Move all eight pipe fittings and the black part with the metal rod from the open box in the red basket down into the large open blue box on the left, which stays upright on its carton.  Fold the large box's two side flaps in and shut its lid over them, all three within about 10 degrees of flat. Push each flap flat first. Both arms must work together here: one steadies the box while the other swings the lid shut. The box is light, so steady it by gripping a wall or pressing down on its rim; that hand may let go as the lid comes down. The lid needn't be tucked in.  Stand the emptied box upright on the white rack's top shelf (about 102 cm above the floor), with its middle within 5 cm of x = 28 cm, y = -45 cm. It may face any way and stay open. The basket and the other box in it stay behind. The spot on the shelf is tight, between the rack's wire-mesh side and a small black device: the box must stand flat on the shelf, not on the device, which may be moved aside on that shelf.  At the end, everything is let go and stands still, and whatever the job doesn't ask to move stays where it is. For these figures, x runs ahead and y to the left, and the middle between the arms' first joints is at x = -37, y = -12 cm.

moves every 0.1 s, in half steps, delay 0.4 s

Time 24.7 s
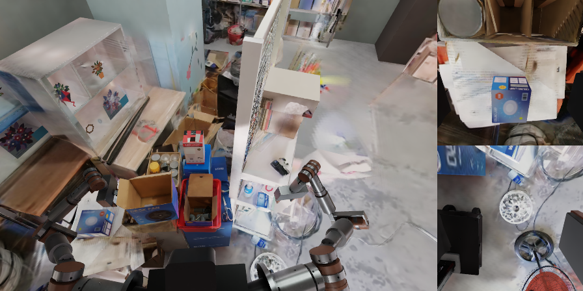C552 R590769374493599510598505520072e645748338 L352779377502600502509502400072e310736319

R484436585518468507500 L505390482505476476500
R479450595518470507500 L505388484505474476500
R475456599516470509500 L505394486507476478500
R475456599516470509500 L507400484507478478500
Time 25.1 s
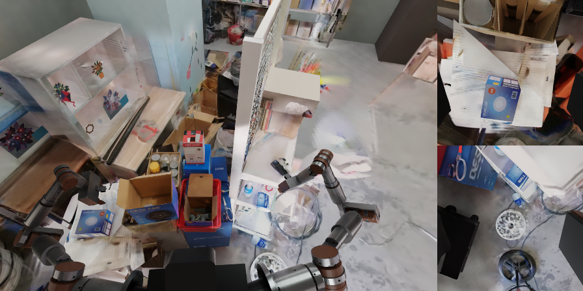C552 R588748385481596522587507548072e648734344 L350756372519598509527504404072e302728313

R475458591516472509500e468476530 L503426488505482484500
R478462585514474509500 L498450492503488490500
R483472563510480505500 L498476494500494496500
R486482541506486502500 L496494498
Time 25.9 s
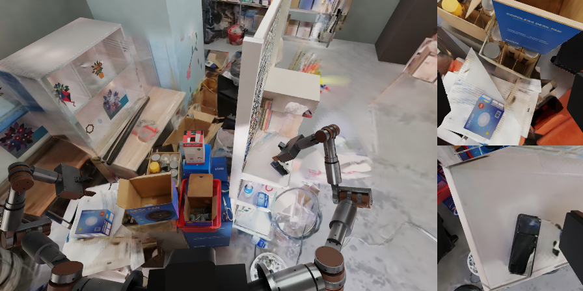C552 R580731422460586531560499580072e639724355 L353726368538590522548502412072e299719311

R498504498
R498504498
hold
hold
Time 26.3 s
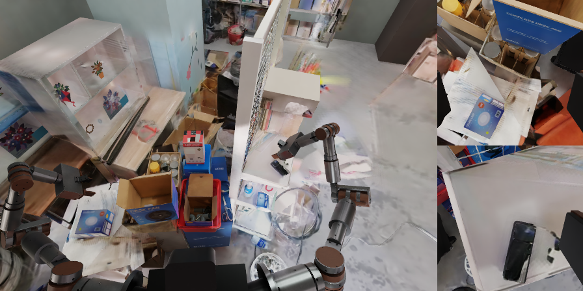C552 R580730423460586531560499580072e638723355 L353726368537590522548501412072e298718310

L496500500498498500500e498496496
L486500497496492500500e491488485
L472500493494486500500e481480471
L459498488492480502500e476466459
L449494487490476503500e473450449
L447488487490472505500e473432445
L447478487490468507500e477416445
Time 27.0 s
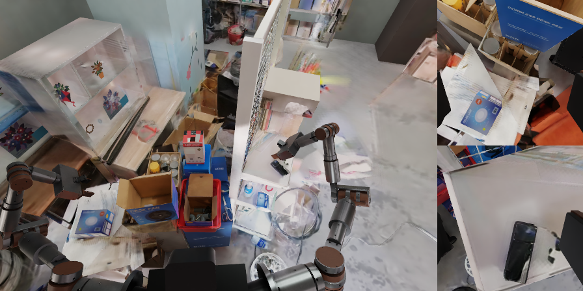C552 R580730423460586531560499580072e638723356 L349726367536591521553498415072e296715307

L450468491489468509500e487400449
L462460498489470513500e498384460
L478454507491472516500e513374475
L501452518493476518500e530368494
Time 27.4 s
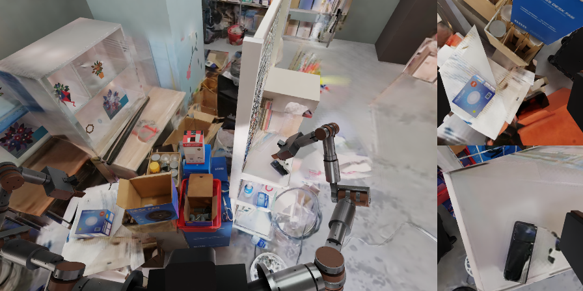C552 R580730422460586531560499580072e638723356 L339723364529593521570494429072e292701296

L525448529495480516500e546368510
L550456543495484518500e566368532
L579472550495490518500e583380552
L605488554493496516500e597396569
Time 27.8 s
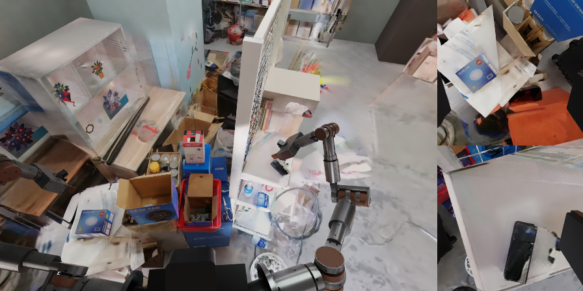C552 R580730422460586531560500580072e638723356 L334713366516597520584498446072e294676291

L627506555493502514500e610414584
L644528550491506512500e613438590
L654548536490508507500e617460592
L657562522488510503500e614478588
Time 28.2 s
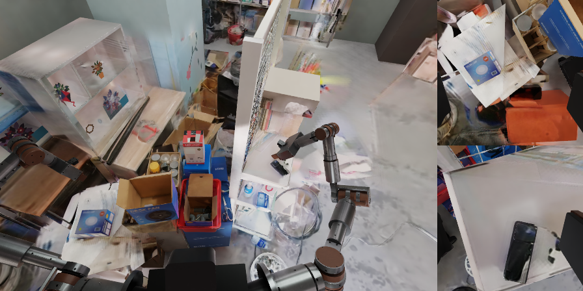C552 R580730422460586531560500580072e638723356 L351706377503598518589506454072e310652300

L650570508488512503500e610494582
L640574495488512501500e600508573
L623570486486510499500e587514561
L601560481488508499500e574516548
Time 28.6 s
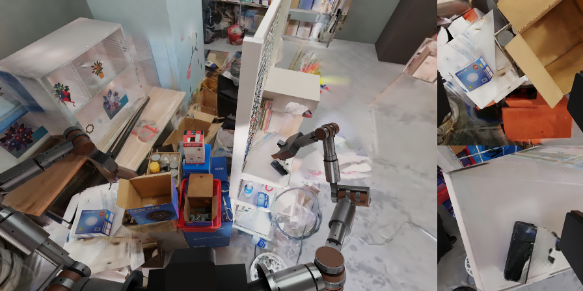C552 R580730422460586531560500580072e638723356 L383714385499599511586506449072e334641318

L573546482492506500500e550516533
L541526488496504500500e529510518
L514510497e510504507
hold
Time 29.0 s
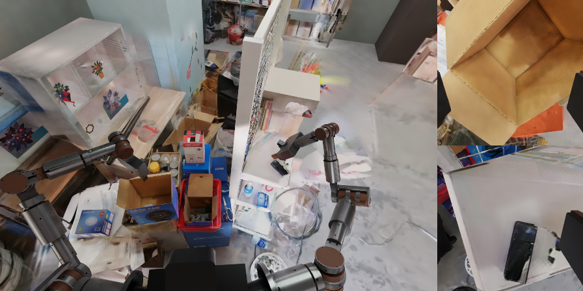C552 R580730422460586531560500580072e638723356 L411729383500600502582502443072e352642331

hold
hold
hold
R510526499496506496500
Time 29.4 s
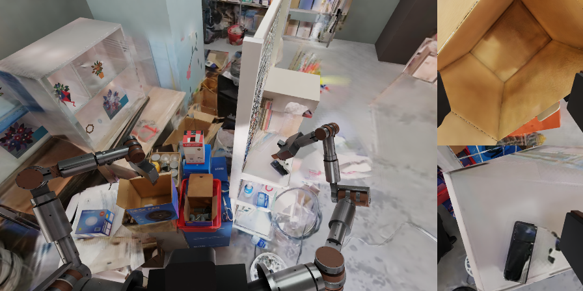C552 R580730422460586531560500580072e638724355 L416732382500600500581500441072e357643334

R518550499494514494500
R530582500489522489500
R540606498485526485500
R534600498489522487500
R528588497491518489500
R516570497492510494500
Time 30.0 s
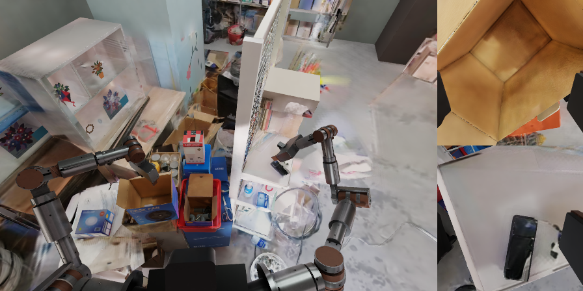C552 R583740423467589531568500573072e639727353 L416732382500600500581500441072e357643334

R506558498
R502550498
R500548498
R500526498500502500466
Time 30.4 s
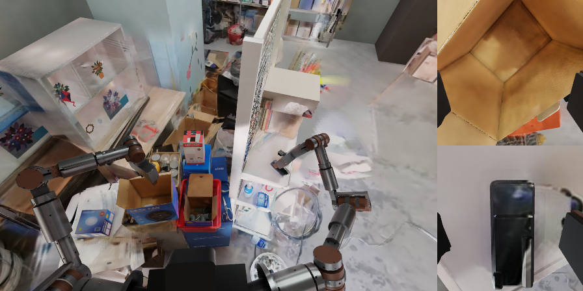C552 R589759423478594528577500563072e641733349 L416732382500600500581500441072e357643334

R500506498500502500466
R500502500500500500486
R500500500500500500492
R500500500500500500492
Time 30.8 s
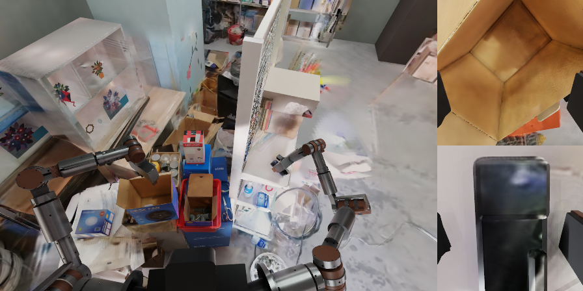C552 R589768423478594527578500563052e642737347 L416732382500600500581500441072e357643334

R500500500500500500492
hold
hold
hold
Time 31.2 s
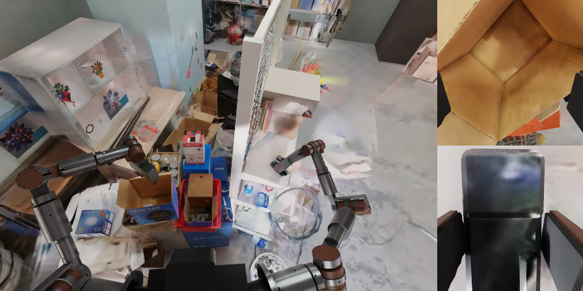C552 R589768423478594527578500563047e642738347 L416732382500600500581500441072e357643334

hold
R502492500500508500490
R504482500500518500490
R510488503500540500490
R514496503500558500490
R514500501500566500490
R514500503502572500490
R512498503502562500490
R508498500500550500490
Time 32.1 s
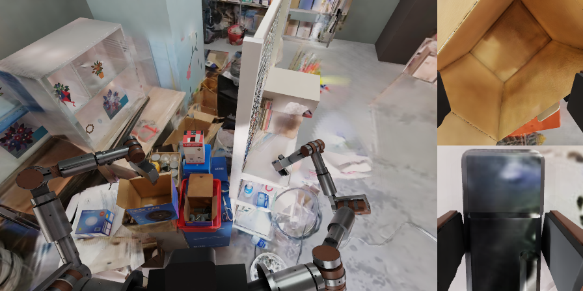C552 R592766423488594532593500536047e641738347 L416732382500600500581500441072e357643334

R504508500500530500490
R500516502500512500490
R502510500500506500514
R498502500500500500514
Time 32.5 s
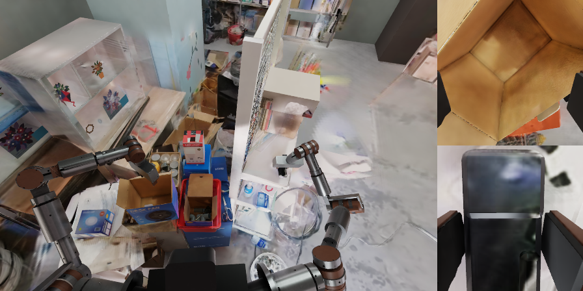C552 R596767423504594534599500487047e636740349 L416732382500600500581500441072e357643334

hold
hold
hold
hold
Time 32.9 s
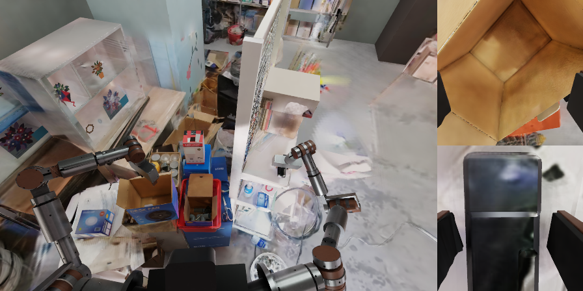C552 R596768423506594534598500482060e634741350 L416732382500600500581500441072e357643334

R500474500
R500446500
R478440469504486504468
R457442436508472506468
R446470415510464507488
R435494398510460507500
